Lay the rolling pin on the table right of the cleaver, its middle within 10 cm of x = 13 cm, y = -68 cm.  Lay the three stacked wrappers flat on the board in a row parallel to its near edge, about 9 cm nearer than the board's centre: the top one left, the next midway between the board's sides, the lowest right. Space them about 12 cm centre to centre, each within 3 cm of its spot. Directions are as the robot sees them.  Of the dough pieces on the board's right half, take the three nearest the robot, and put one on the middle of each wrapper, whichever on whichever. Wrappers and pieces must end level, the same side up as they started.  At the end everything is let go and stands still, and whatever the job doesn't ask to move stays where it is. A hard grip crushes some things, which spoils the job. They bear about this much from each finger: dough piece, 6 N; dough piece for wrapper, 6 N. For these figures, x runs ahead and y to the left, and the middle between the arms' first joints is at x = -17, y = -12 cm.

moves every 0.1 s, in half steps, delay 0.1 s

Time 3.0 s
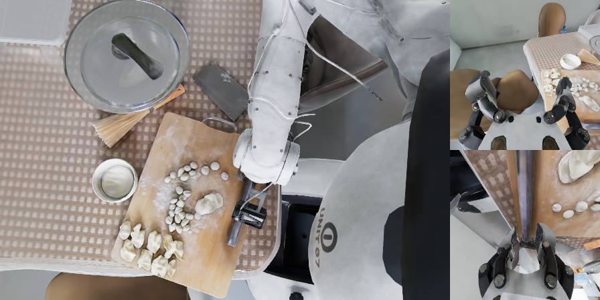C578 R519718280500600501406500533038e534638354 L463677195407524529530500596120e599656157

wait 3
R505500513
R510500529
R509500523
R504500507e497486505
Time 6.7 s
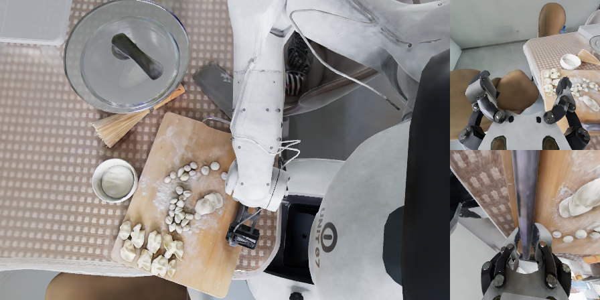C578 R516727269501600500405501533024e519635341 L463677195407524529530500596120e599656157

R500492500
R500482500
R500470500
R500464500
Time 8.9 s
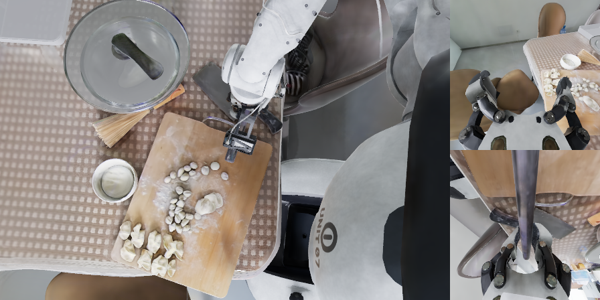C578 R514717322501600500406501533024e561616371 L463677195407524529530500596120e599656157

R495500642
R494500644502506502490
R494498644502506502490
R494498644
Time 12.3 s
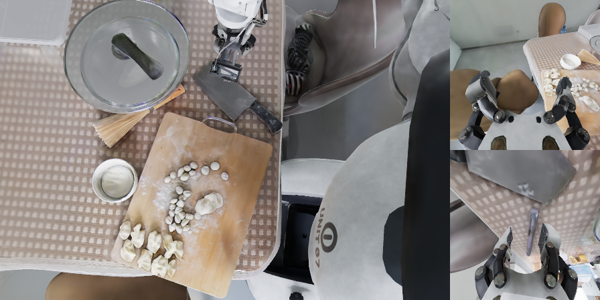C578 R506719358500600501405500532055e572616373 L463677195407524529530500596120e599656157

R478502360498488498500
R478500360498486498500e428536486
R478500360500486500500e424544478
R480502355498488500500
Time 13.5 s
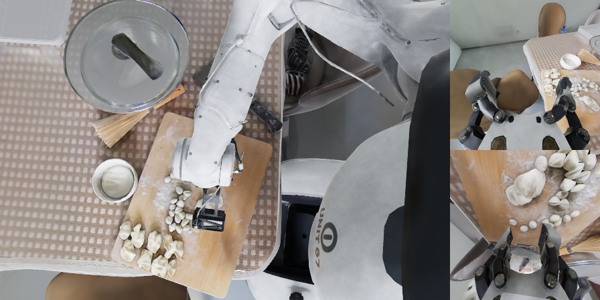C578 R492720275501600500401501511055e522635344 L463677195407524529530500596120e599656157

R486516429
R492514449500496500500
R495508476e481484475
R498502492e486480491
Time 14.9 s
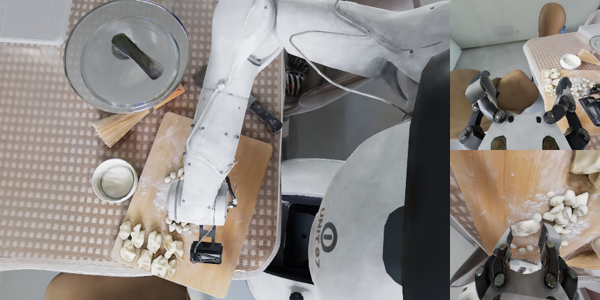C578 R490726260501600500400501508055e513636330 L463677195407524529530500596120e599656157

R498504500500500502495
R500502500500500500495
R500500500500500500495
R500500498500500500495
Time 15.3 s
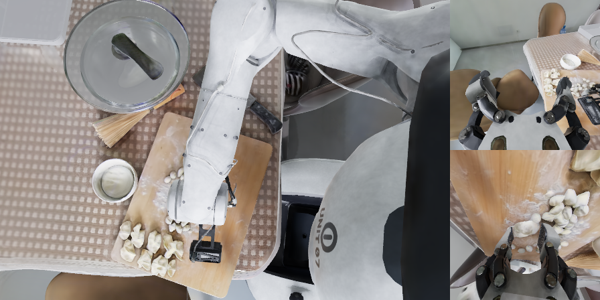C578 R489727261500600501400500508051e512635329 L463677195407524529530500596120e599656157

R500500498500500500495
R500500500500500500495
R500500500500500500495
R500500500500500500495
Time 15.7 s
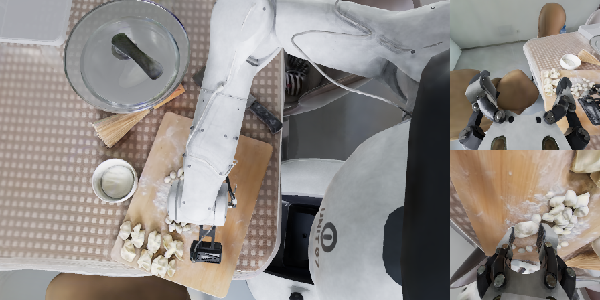C578 R489727260500600500400500507046e512635329 L463677195407524529530500596120e599656157

R500500500500500500495
R500494500500500500508
R500488500
R500482500
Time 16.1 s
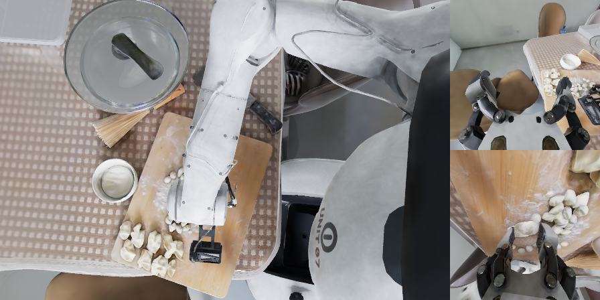C578 R489727261501600501400500508046e512634329 L463677195407524529530500596120e599656157

R500476500e490470502
R500484500e490474500
R496494501
hold
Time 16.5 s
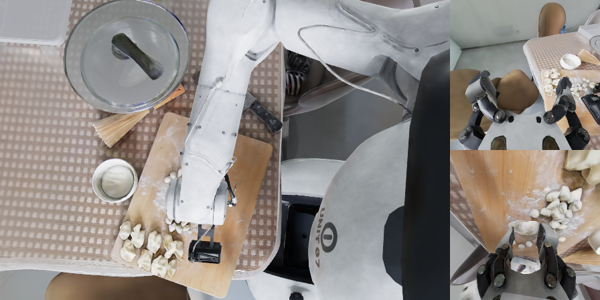C578 R489723261500600500400500508046e511631330 L463677195407524529530500596120e599656157

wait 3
R504496481
R505494464
R510492437
R512494418
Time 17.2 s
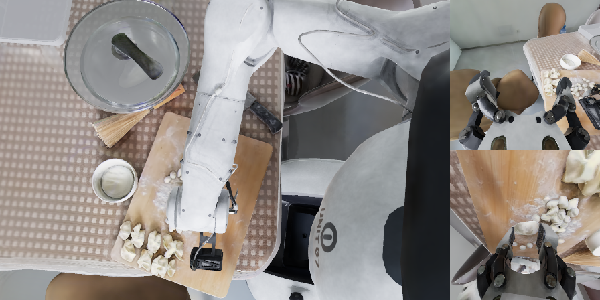C578 R490723256500600501400500508046e509631325 L463677195407524529530500596120e599656157

R516498397
R517502391e483506401
R517508409e489500414
R508514435
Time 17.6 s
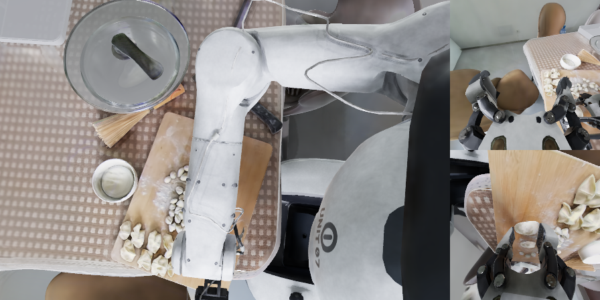C578 R493723236501600500400501508046e506634309 L463677195407524529530500596120e599656157

R504522467
R504526481
R501522496
R502516498e498492488
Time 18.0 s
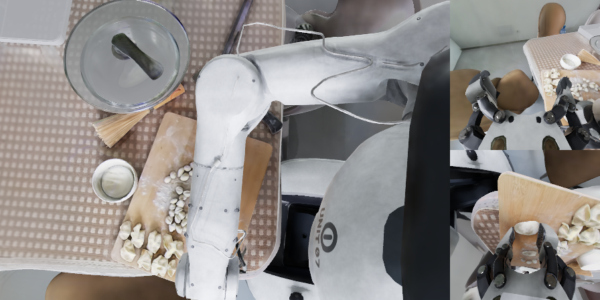C578 R494726229500600500400500508046e506635301 L463677195407524529530500596120e599656157

R502508500500500500514e496488493
R496502503500500502506
hold
hold
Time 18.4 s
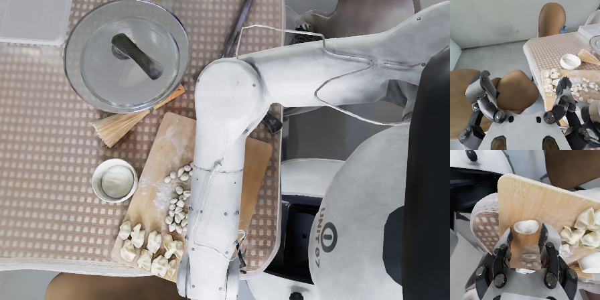C578 R494728228500600500400500508054e506634300 L463677195407524529530500596120e599656157

hold
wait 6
R500490500
R500482500
R497470527500500500489
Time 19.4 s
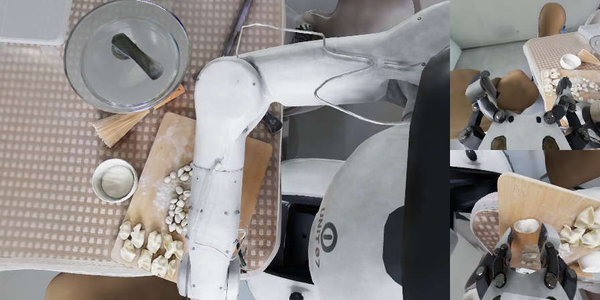C578 R494727229500600500400500507052e506633301 L463677195407524529530500596120e599656157

R495464556500500500489
R491472598502502500493
R491480620e507460609
R493496620
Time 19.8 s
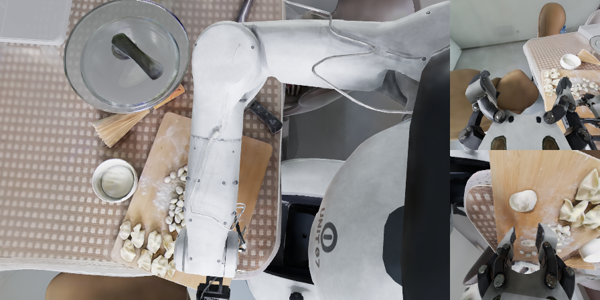C578 R493722239500600500400500508042e505629311 L463677195407524529530500596120e599656157

R494504605
R499508576
R498508551
R499504525
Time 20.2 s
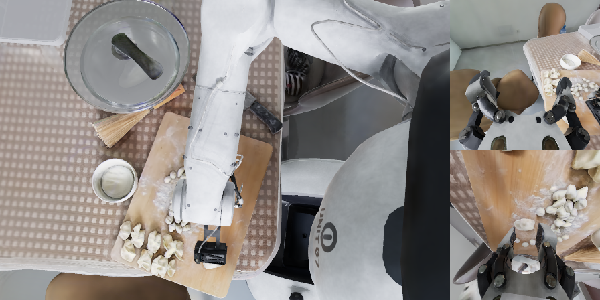C578 R492722262500600501400500508042e509624329 L463677195407524529530500596120e599656157

R500500508
hold
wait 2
R502510498
R502518498
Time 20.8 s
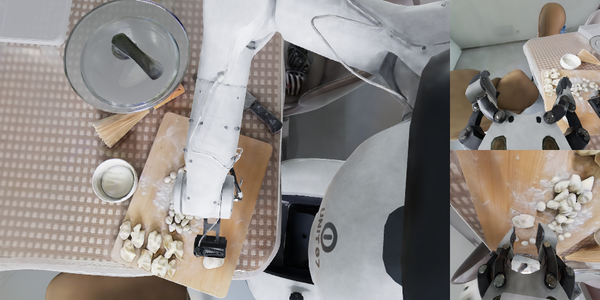C578 R492723264500600501400500508042e509624331 L463677195407524529530500596120e599656157

R502524502
R500522502
R500518502
R500514500
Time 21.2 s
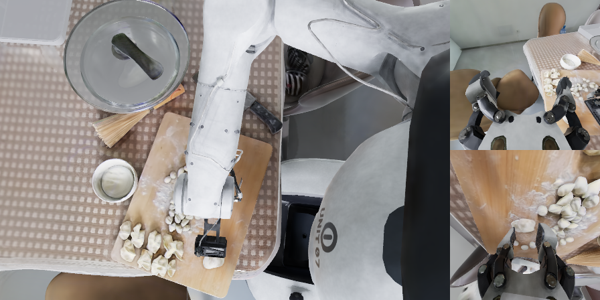C578 R492726264500600501400500508042e510626330 L463677195407524529530500596120e599656157

R500508500500500500495
R502504500500500500495
R502502500500500500495
R502502500500500500495
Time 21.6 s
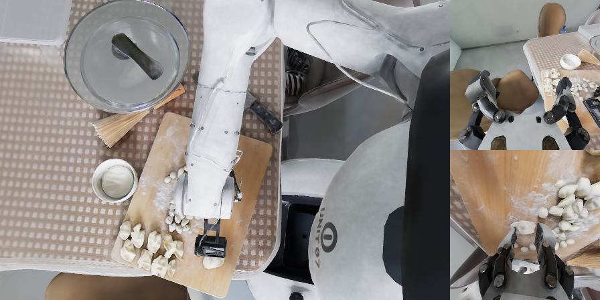C578 R492727263500600501400500508038e510626330 L463677195407524529530500596120e599656157

R502502500500500500495
R502502502500500500495
R500502502500500498495
R500502500500500498495
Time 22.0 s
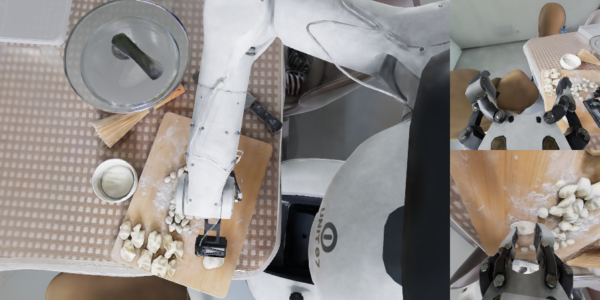C578 R492728263500600501400500508033e510626330 L463677195407524529530500596120e599656157

R500500500500500500495
R500494500500500500508
R500488500
R500480500
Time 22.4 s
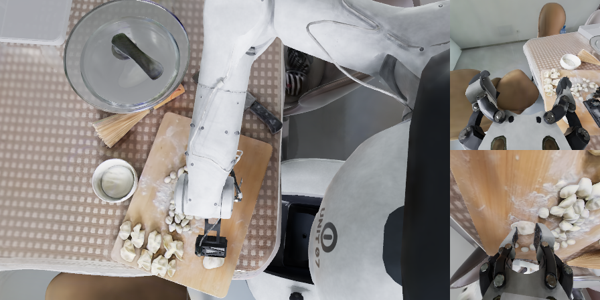C578 R492727263501600500400501508033e510626330 L463677195407524529530500596120e599656157

R496474501
R496482499
R496490499
R498496500
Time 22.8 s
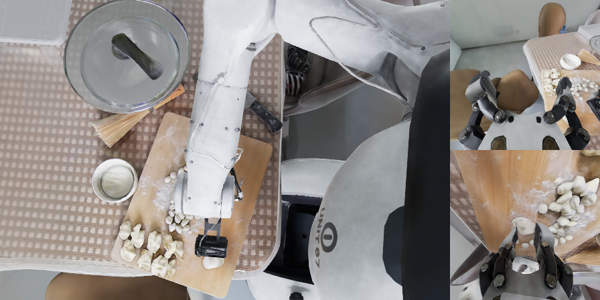C578 R492724264501600500400501508033e510625331 L463677195407524529530500596120e599656157

R498496500
R496496499
R496496499
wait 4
R517498491
R533496479
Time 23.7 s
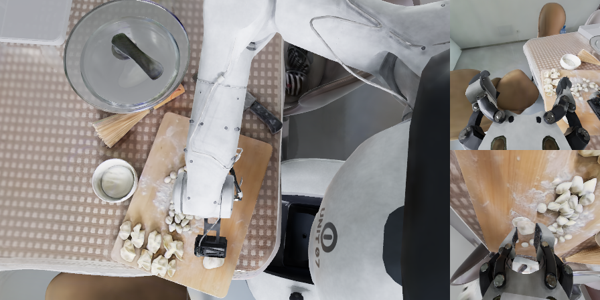C578 R492724263500600501400500508033e509625330 L463677195407524529530500596120e599656157

R550500466
R560504462
R548516472
R528524484
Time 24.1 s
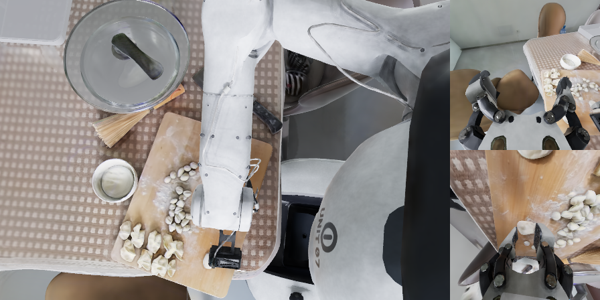C578 R501724257500600500400500508033e509626328 L463677195407524529530500596120e599656157

R513524495
R506520499
R502512502500500500514
R502504500500500500506
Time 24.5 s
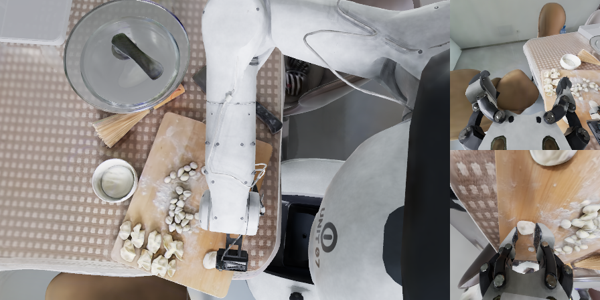C578 R503727256500600500400500508035e509629326 L463677195407524529530500596120e599656157

hold
hold
hold
hold
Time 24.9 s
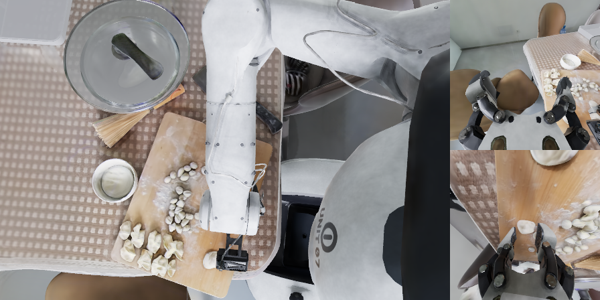C578 R503728256500600500400500508039e509629326 L463677195407524529530500596120e599656157

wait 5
R500492500
R500482500
R486472511500500500509
R472468522500500500509
R461478532500502502506
R460488534
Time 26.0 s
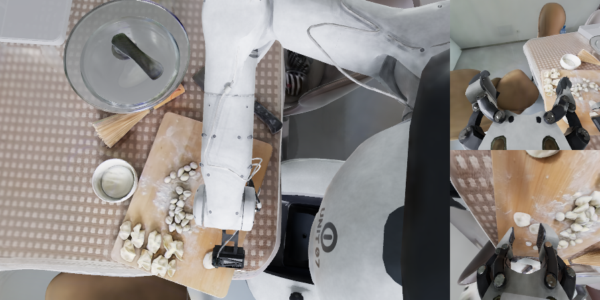C578 R500723259501600500400501507047e509626328 L463677195407524529530500596120e599656157

R467496529
R472500522
R486500511
R493500505
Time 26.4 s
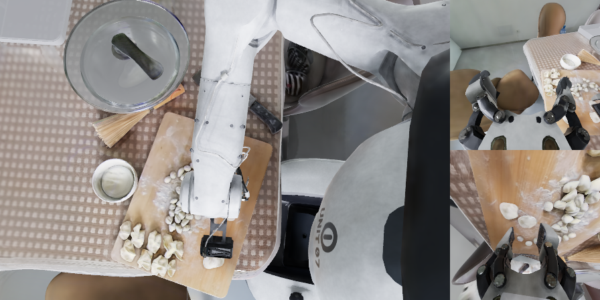C578 R495723264500600500400500508047e510624332 L463677195407524529530500596120e599656157

hold
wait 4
R500510502
R502522502
R504526501
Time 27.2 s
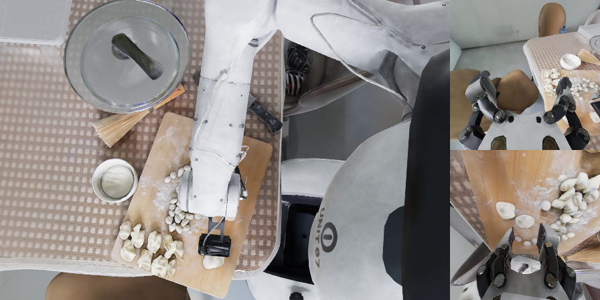C578 R494724264500600500400500508047e510624332 L463677195407524529530500596120e599656157

R504524499
R502518500
R504514499
R504508497500498498495
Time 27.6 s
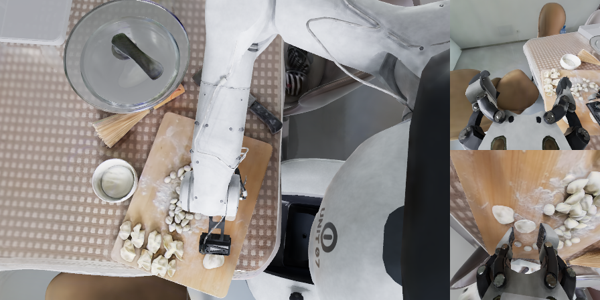C578 R494728265500600501400500508047e510626331 L463677195407524529530500596120e599656157

R504504497500498498495
R502500500500500500495
R500500500500500500495
R500500500500500500495
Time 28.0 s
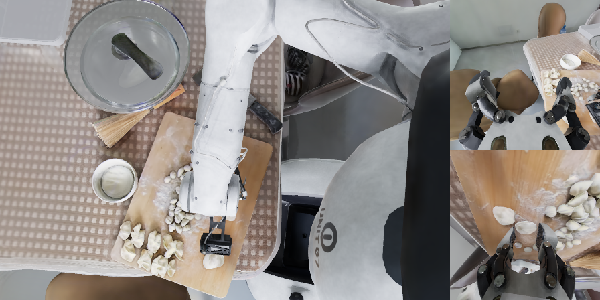C578 R494728264500600500400500507042e510627331 L463677195407524529530500596120e599656157

R500502500500500500495
R500502500500500500495
R500500500500502500495
R500500500500502500495
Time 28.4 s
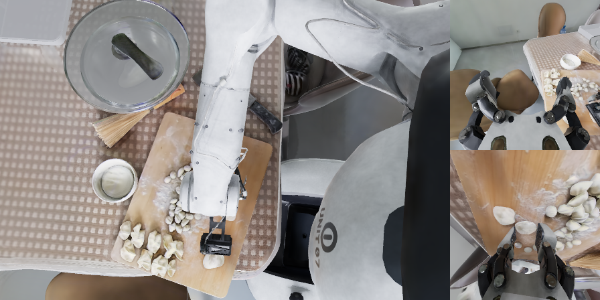C578 R494728264500600500400500507040e510627331 L463677195407524529530500596120e599656157

R500496500500500500508
R500490500
R502480500
R502474498
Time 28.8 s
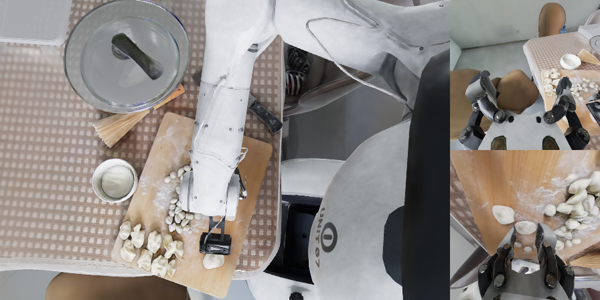C578 R494728265500600501400500508040e510626331 L463677195407524529530500596120e599656157

R500484498
R500494498
R502498498
hold
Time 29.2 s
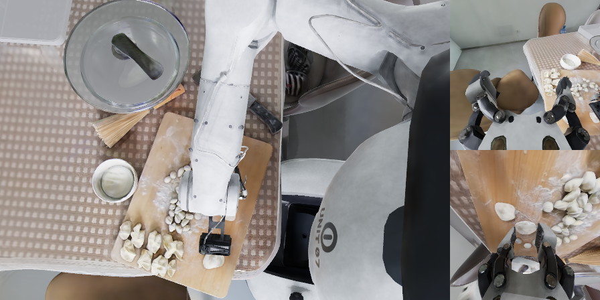C578 R494725265500600500400500508040e510625332 L463677195407524529530500596120e599656157

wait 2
R515496515
R528492529
R550494559
R566496577
R568502578
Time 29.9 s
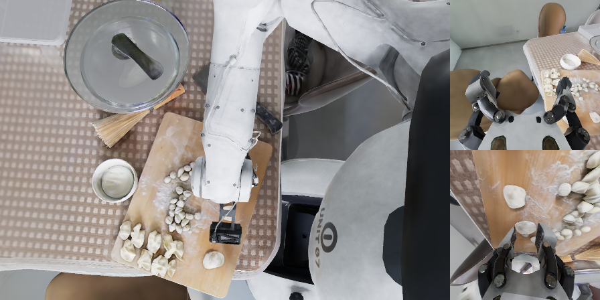C578 R501724273500600500400500507040e514623340 L463677195407524529530500596120e599656157

R560506568e558504568
R542512547e546512546
R532520528
R515518513
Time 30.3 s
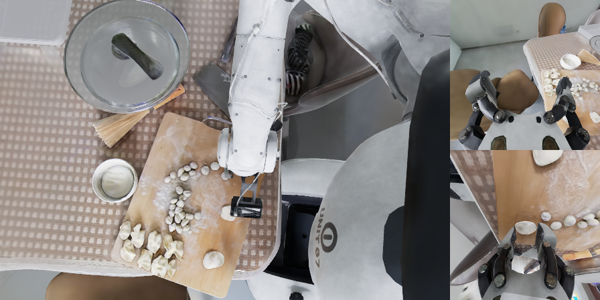C578 R511725284500600501400500508040e523623351 L463677195407524529530500596120e599656157

R509518506
R502510502500500500514
R500506502500500500505
hold
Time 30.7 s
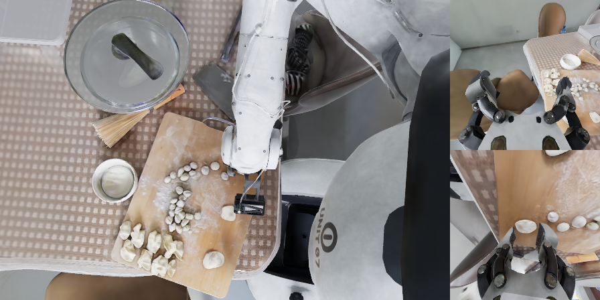C578 R513728286500600500400500507044e524624352 L463677195407524529530500596120e599656157

hold
hold
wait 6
R500490500
R500482500
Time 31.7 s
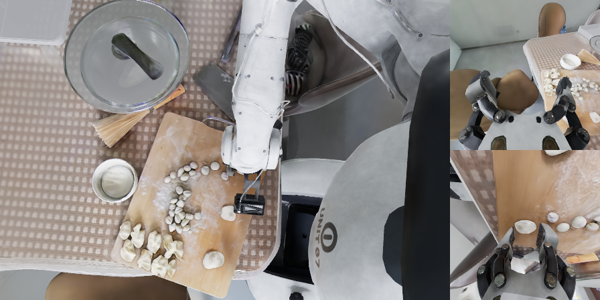C578 R513728286500600500400500508045e524624352 L463677195407524529530500596120e599656157

R484472491500488500478
R468466482500474500478
R450476475500464502487
R442490473500458502500
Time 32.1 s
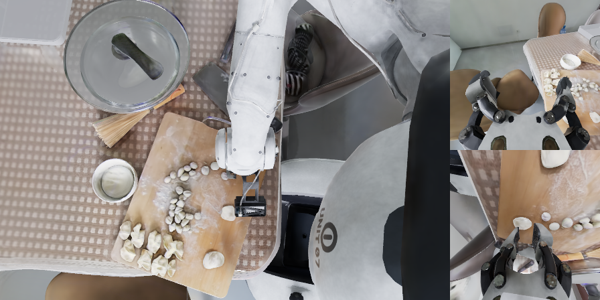C578 R510723283502600500400502494025e522621350 L463677195407524529530500596120e599656157

R451498477500462502500
R462498485500470502500e487504484
R482498493500484502500e497508496
R495500495
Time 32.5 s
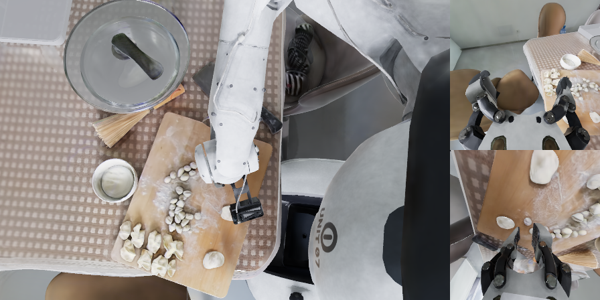C578 R501722279501600501405501470024e518620345 L463677195407524529530500596120e599656157

hold
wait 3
R500510500
R500520500
R500524500
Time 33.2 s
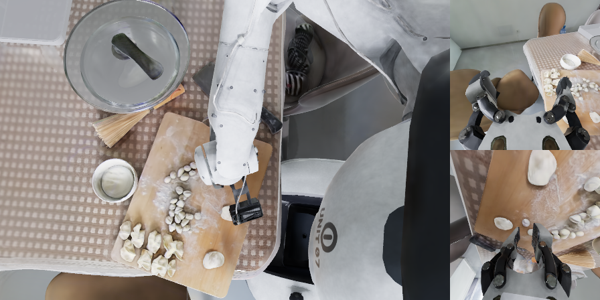C578 R501724279500600501405500469024e518621345 L463677195407524529530500596120e599656157

R500522500
R502518502
R502514502
R500508502500500500495
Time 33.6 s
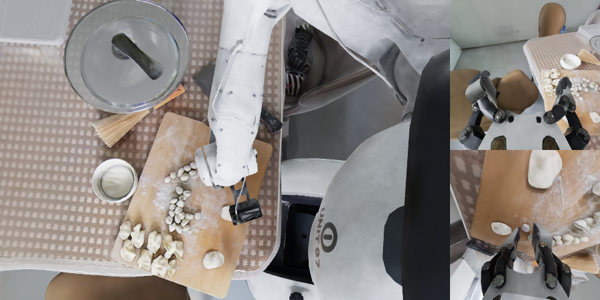C578 R501727279500600501405500469024e517623344 L463677195407524529530500596120e599656157

R500502500500500500495
R500502500500500500495
R500502500500502500495
R500500502500502500495
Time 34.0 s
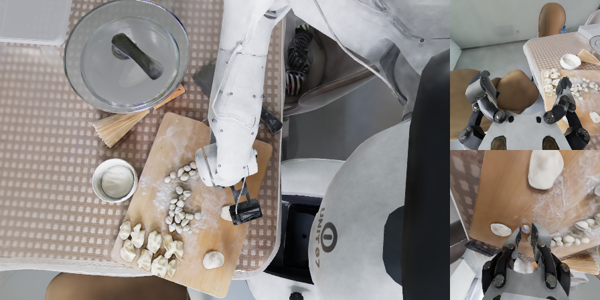C578 R501728279500600501405500469019e517624344 L463677195407524529530500596120e599656157

R502500502500500498495
R500500502500500498495
R498500500500500500495
hold
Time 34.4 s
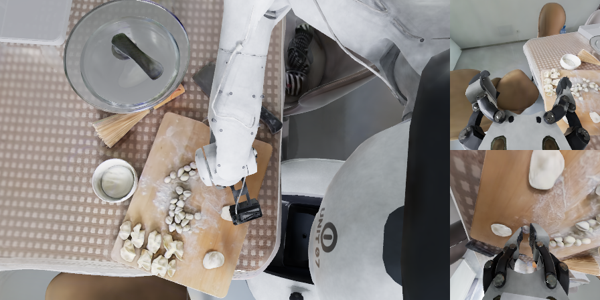C578 R501728279500600501405501469012e517624344 L463677195407524529530500596120e599656157

hold
hold
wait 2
R500494500
R500488500
